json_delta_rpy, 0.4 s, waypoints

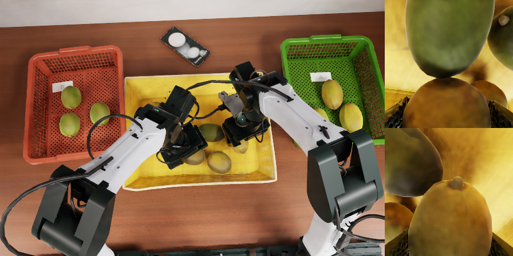R 311 -101 69, -12 17 -98, 43 -88 -20, 55. L 272 28 75, -4 -33 -94, 44 -85 28, 63. Camera 41 24 898, 35 0 -94, -4 -100 -1

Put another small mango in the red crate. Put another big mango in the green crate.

{"right": {"position": {"x": 17.6, "y": 28.6, "z": 60.8}, "rotation": {"roll": 15.5, "pitch": -2.9, "yaw": -17.5}, "grip": 0.56}, "left": {"position": {"x": 43.4, "y": 7.1, "z": 57.9}, "rotation": {"roll": -4.0, "pitch": -17.1, "yaw": -15.6}, "grip": 0.64}}
